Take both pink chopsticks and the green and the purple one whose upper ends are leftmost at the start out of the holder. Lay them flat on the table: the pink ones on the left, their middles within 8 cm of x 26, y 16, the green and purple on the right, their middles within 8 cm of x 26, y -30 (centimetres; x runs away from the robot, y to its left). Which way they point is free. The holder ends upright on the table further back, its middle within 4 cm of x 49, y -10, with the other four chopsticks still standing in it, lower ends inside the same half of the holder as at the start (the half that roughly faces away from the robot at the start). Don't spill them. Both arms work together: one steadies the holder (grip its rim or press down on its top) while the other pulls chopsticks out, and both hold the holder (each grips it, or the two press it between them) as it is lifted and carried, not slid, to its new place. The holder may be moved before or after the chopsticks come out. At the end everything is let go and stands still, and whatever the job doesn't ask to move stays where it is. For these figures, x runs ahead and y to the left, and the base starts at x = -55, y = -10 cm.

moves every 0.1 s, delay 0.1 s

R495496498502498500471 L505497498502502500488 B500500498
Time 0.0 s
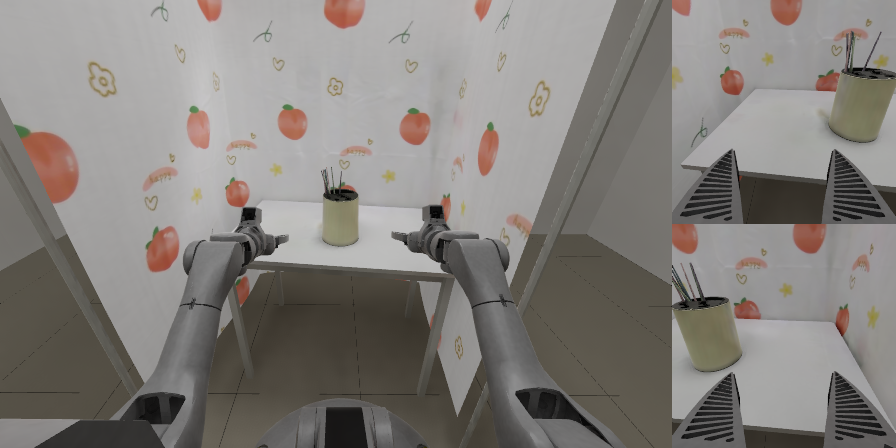C527 R563608443500538592600505498119e554590285 L447607440501545589600500499118e439590282 E500527

R489492496505497499471 L510494496504503499487
R479490489507492499460 L520489492507506499465
R472490483508488500465 L529485490509508498472
R464487475510485501460 L536480485511510497460
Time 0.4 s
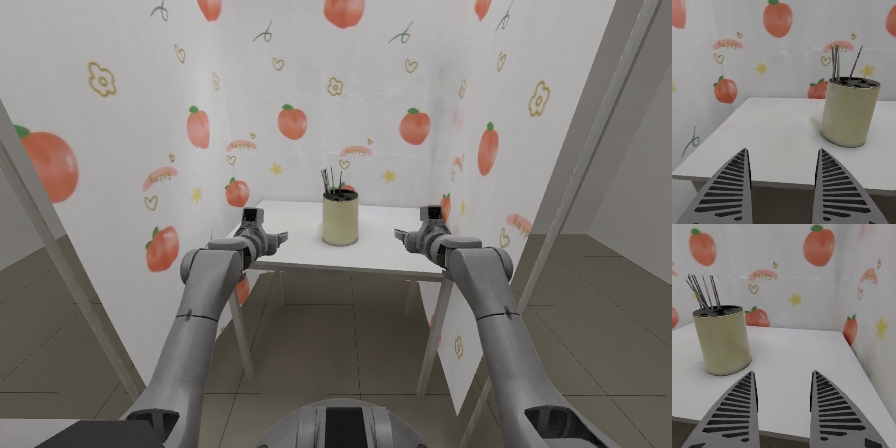C527 R557604441493531595600504506062e556592279 L452603438506538592600500494081e438592277 E500527

R456485470511482501464 L541475481512512495471
R454485467510482502473 L544471477512513494467
R454485466509484502491 L546468475511513494482
R459486472507489502500 L547466474510511494490
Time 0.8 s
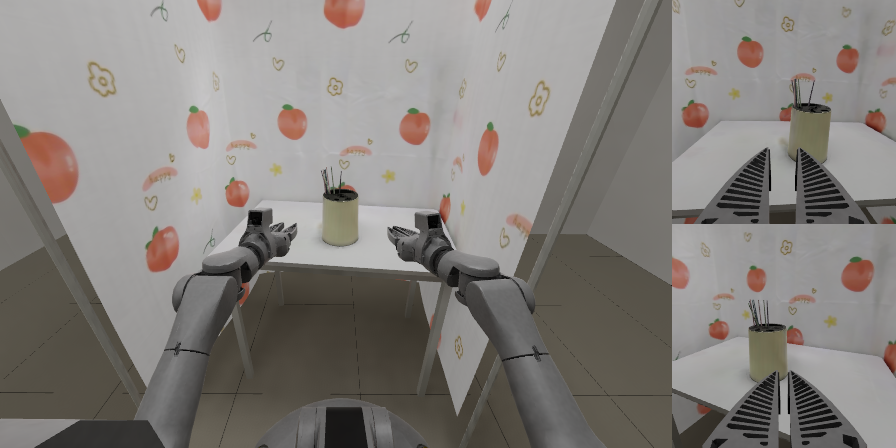C527 R540596430470516594595504530010e562597267 L469591430524520595597495476029e437595267 E500527

R466488478505492503500 L546465475510510494500
R474490484504495503500 L544466476510509494500
R481492489503497502500 L541468477509508495500
R489496494 L536474481508506496500
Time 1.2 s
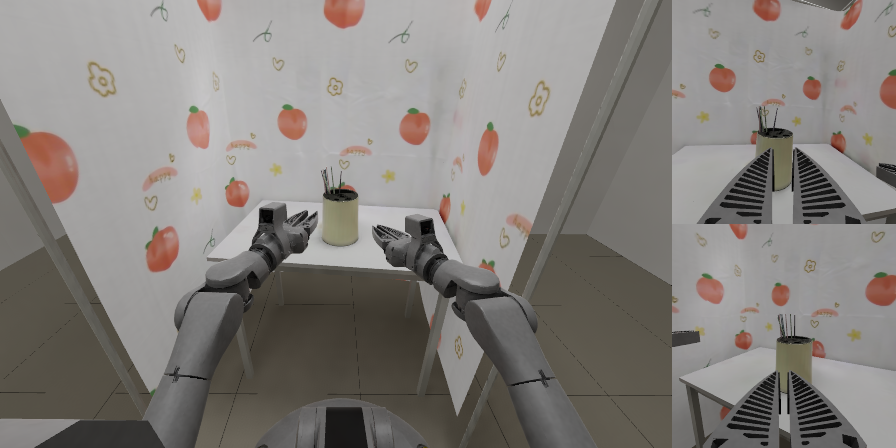C527 R528591422460508591592504540010e563599260 L486576421538504593592493463024e439597261 E500527

R496498498 L530478485507505497500
R498500499 L521485489505503498500
R498500499 L514489492504502499500
R498500499 L507495496
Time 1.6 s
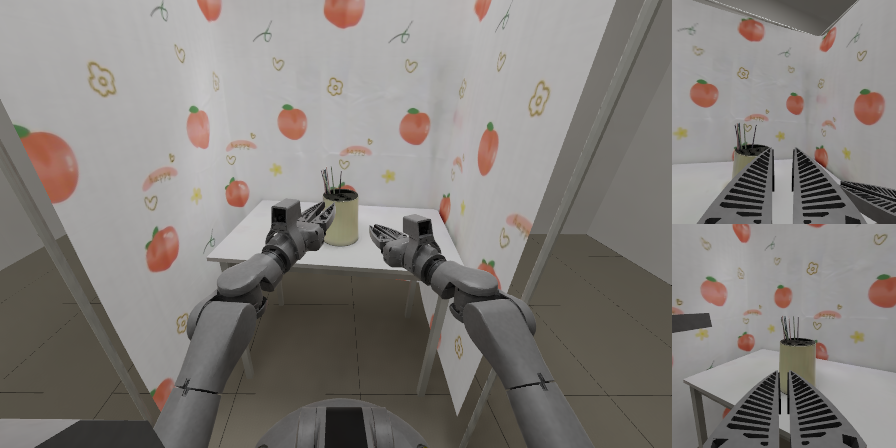C527 R527590421459507591591504540010e563599259 L497568416543495590590493456024e441598259 E500527

R498500499 L502499499
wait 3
B505501500
B509501500
B514502500
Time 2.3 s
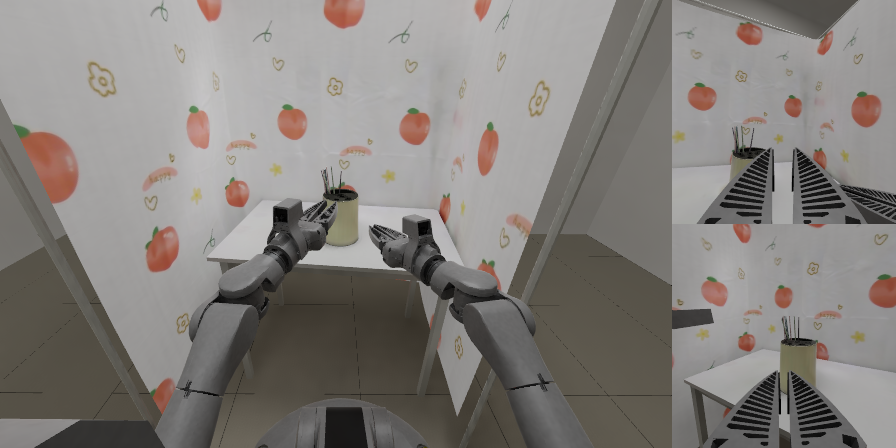C527 R526590421459507591591504541010e563599260 L498567415544493590590494456024e441598259 E500527

B518503500
B520504500
B521505500
B522505500
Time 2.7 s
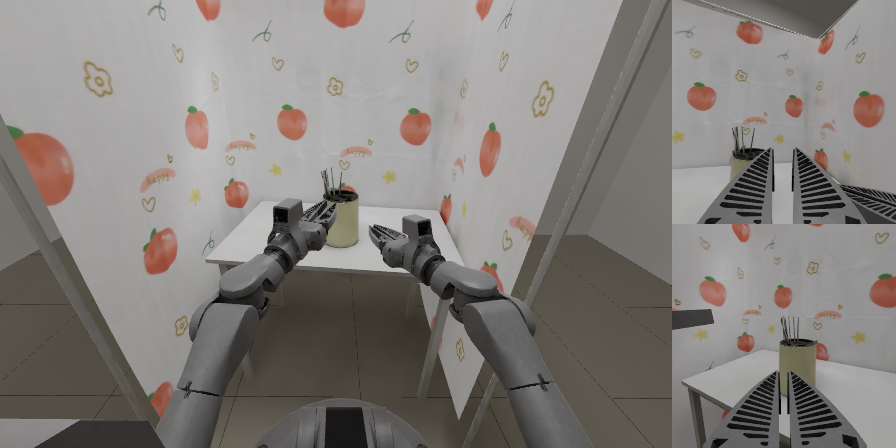C527 R526593422460507591592505540010e561602261 L498570417544494589589494455024e440601260 E500527

B522505500
B522505500
B521506500
B521506499
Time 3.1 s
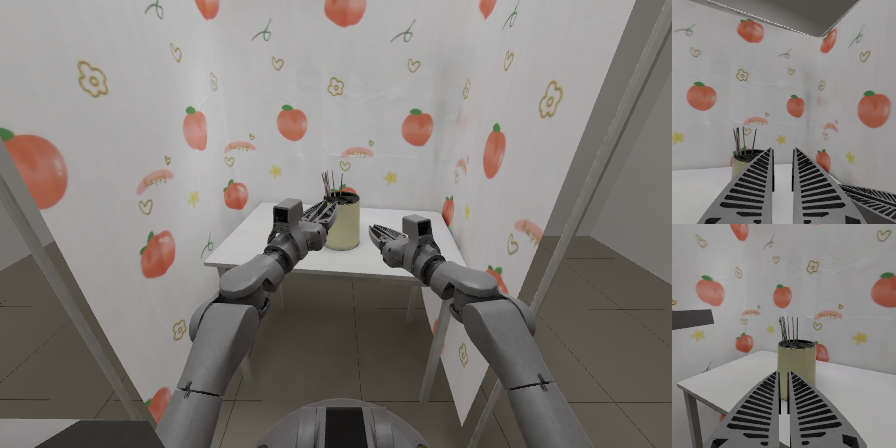C527 R528588424460507591592505540010e564597263 L500565419544494589589494455024e442596262 E500527

B521506500
B521506500
B521505500
B521505500
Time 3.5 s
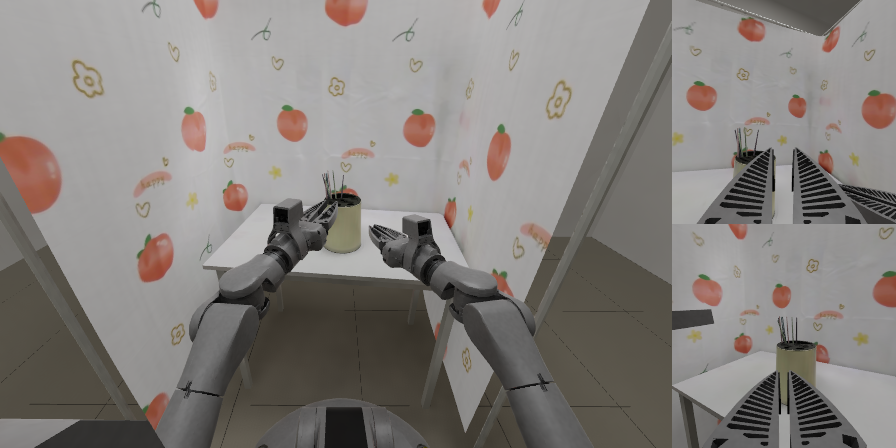C527 R525594419460507591592505540010e560603257 L497572414544494589589494455024e438602257 E500527

B521505500
B521506500
B522506500
B522506500
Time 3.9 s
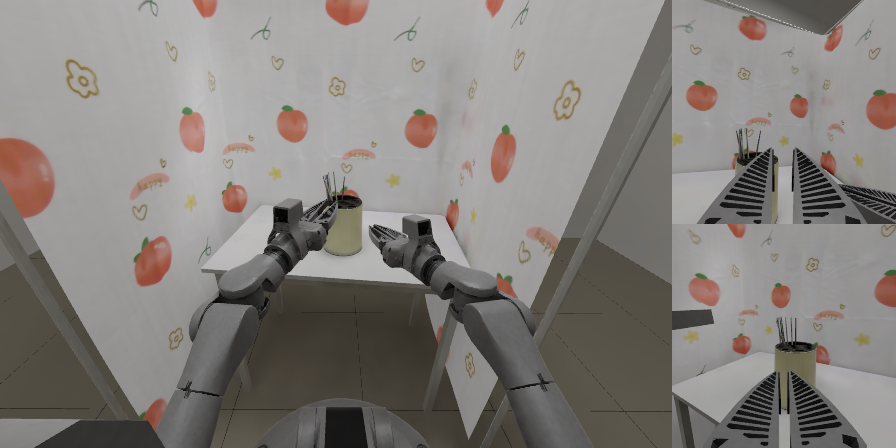C527 R526594423460507591592505540010e561603261 L498571417544494589589494455024e440602261 E500527

B522506500
B522505500
B521505500
B521505500
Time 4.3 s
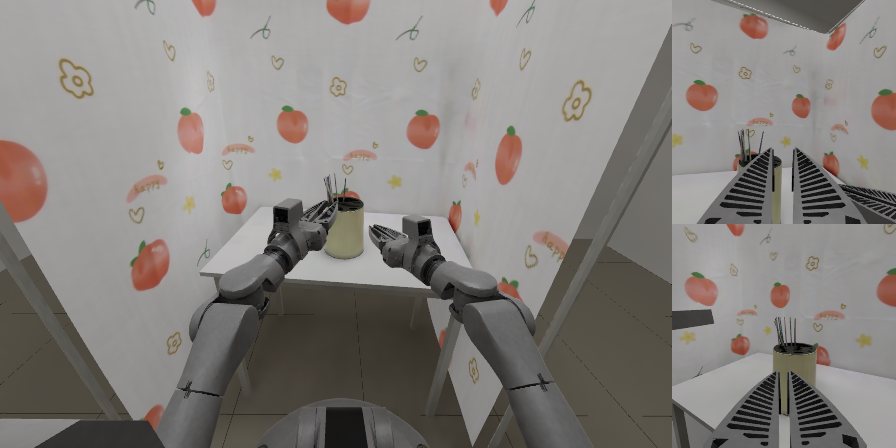C527 R525593422460507591592505540010e561602260 L497571416544494589589494455024e439601260 E500527

B521506500
B521506500
B521506500
B521506500
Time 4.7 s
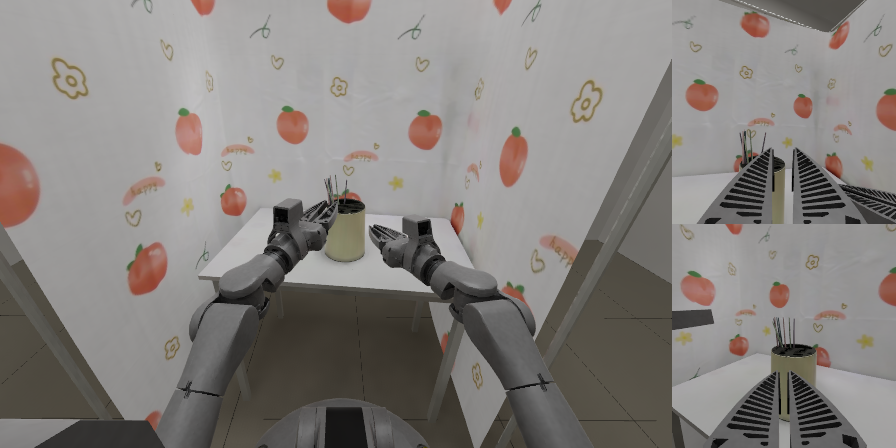C527 R522595422460507591592505540010e557604260 L494572416544494589589494455024e436603260 E500527

B521505500
B521505500
B522505500
B522506500
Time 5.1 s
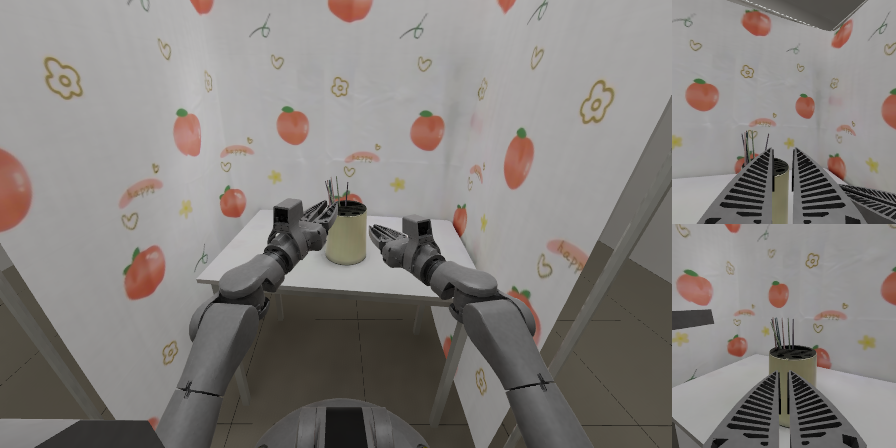C528 R530595420461507592592505539010e563604258 L502572415546494589589494454024e441603260 E500527

B522506500
B522506500
B521506500
B521505500
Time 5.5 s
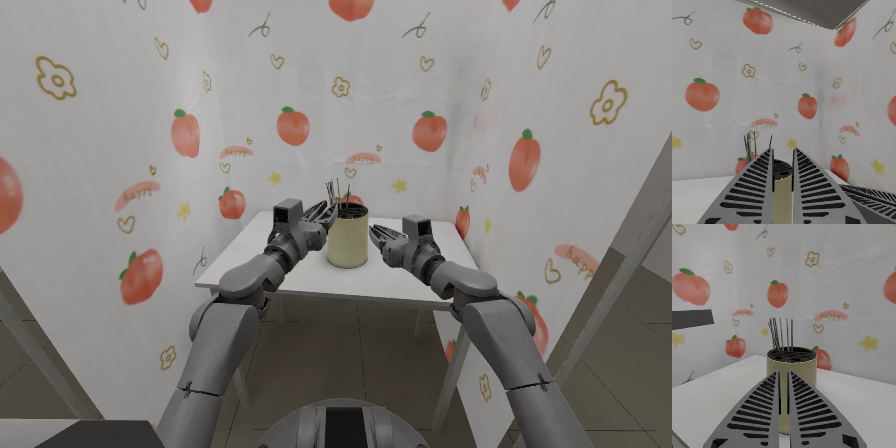C527 R526591424460507591592505540010e561601262 L498569418544494589589494455024e440600262 E500527

B521505500
B521505500
B521505500
B521506500
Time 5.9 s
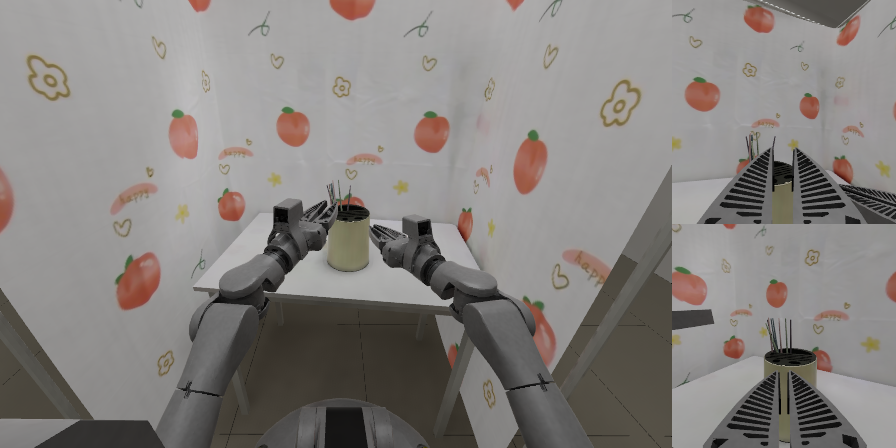C528 R526593424459507591591505540010e562602262 L498570418544494590590494456024e441601261 E500527

B521506500
B521506500
B522506500
B522506500
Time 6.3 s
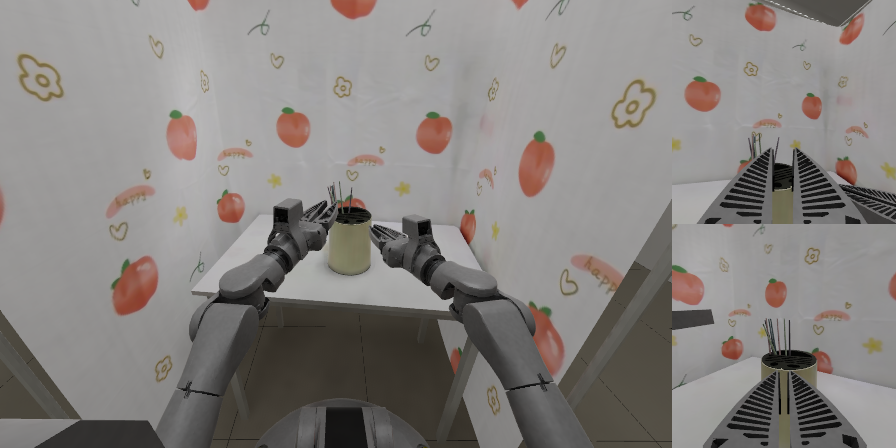C527 R528589423460507591592505540010e563598261 L500567417545494589589494455024e441597261 E500527

B522505500
B522505500
B521505500
B521506500
